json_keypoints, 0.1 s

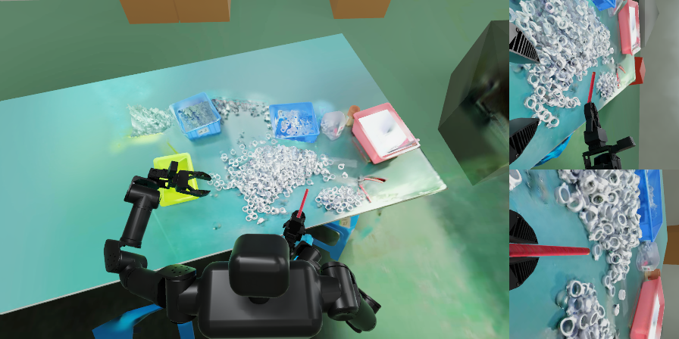R 388 -196 26, 84 -34 -43, -38 -93 0, 14. L 467 212 194, 0 -93 -38, -100 0 1, 59. Camera -86 0 1307, 49 1 -87, -1 -100 -2
{"right": {"points": [287.5, -155.5, 77.3, 394.5, -180.6, 26.2, 381.7, -212.1, 26.2]}, "left": {"points": [467.0, 323.4, 239.3, 427.0, 212.3, 194.4, 506.2, 212.2, 194.0]}}

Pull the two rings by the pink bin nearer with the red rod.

{"right": {"points": [287.1, -155.3, 77.2, 391.5, -186.8, 26.0, 383.9, -205.3, 26.0]}, "left": {"points": [466.7, 323.3, 239.0, 426.3, 212.1, 194.1, 506.6, 212.1, 193.7]}}
